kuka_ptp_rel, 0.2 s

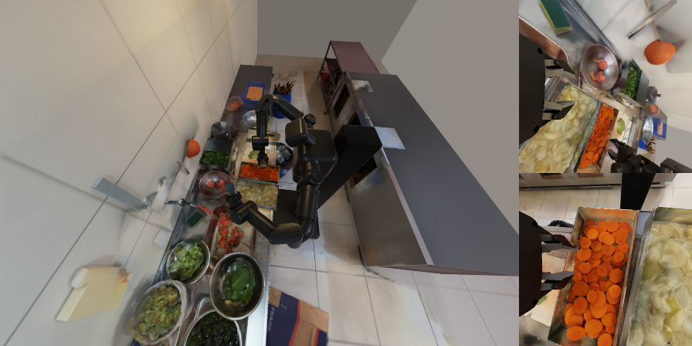R joints 63 -162 -39 -127 -87 46 5, 273 -135 92, -8 -7 -99, 98 15 -9, 43. L joints 74 102 63 -115 64 27 -32, 448 240 231, 30 -64 -71, -91 -43 0, 49. Camera 239 648 1185, 4 -53 -85, -99 -10 1

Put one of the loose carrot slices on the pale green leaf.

R: PTP_REL {A1 5.38, A2 -4.89, A3 -5.98, A4 3.18, A5 -16.39, A6 4.09, A7 -10.74}
R: GRIP(43.6)
L: GRIP(50.3)
